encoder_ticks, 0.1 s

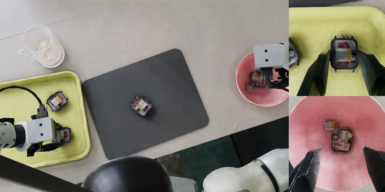R joints -45 -83 51 42 24 -19 82, 228 -344 62, -1 32 -95, 97 -23 -8, 53. L joints -31 78 -46 -3 -27 -3 -61, 205 157 17, -6 -65 -76, -100 8 2, 37. Camera 78 -18 946, 18 -4 -98, -23 -97 0
1531,1099,2631,2528,2319,1834,2981,53,1700,2931,1527,2011,1736,2018,1360,37

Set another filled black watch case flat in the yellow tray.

1531,1099,2631,2528,2319,1834,2981,51,1701,2931,1527,2016,1738,2017,1358,26
